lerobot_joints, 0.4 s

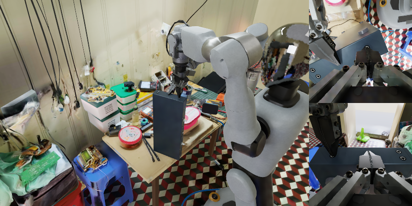R joints -121 -65 81 87 106 15 -56, 426 161 426, -27 93 -27, 96 28 3, 1. L joints 72 73 -58 -99 -76 19 78, 372 146 431, -2 -2 -100, -99 12 2, 3. Camera -186 832 1023, 59 -55 -59, -68 -73 0
{"right_j1.pos": -120.6, "right_j2.pos": -65.5, "right_j3.pos": 81.4, "right_j4.pos": 86.6, "right_j5.pos": 105.6, "right_j6.pos": 14.6, "right_j7.pos": -55.5, "right_grip.pos": 1, "left_j1.pos": 72.5, "left_j2.pos": 73.3, "left_j3.pos": -57.6, "left_j4.pos": -98.8, "left_j5.pos": -76.1, "left_j6.pos": 19.5, "left_j7.pos": 78.0, "left_grip.pos": 3}

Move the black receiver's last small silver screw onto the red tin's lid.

{"right_j1.pos": -121.0, "right_j2.pos": -65.7, "right_j3.pos": 80.0, "right_j4.pos": 87.1, "right_j5.pos": 104.6, "right_j6.pos": 14.0, "right_j7.pos": -55.8, "right_grip.pos": 2, "left_j1.pos": 73.2, "left_j2.pos": 73.5, "left_j3.pos": -57.1, "left_j4.pos": -97.2, "left_j5.pos": -74.9, "left_j6.pos": 18.9, "left_j7.pos": 77.8, "left_grip.pos": 0}
